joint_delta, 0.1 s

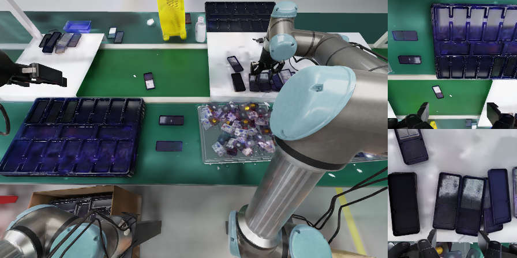R joints 79 -61 83 -112 -97 -191, 679 -334 141, -1 -13 -99, 1 -99 13, 66. L joints 73 -126 111 -103 -81 -15, 374 370 436, 49 1 -87, -1 100 0, 88. Camera 77 2 762, 46 0 -89, 0 -100 0

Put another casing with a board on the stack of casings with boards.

R478516488490498534501
